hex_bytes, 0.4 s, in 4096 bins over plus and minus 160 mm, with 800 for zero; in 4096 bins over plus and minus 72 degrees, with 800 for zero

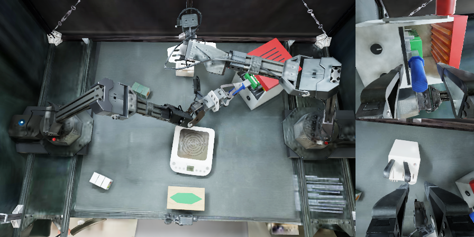R 47 792 477, 5 88 48, 99 -9 6, 22. L 218 869 391, 82 -7 56, -5 -100 -6, 52. Camera 990, 0 95 30, 100 0 0

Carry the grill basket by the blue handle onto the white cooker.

7FA7A081480382C8B5B527FE8107C8840840A0C277
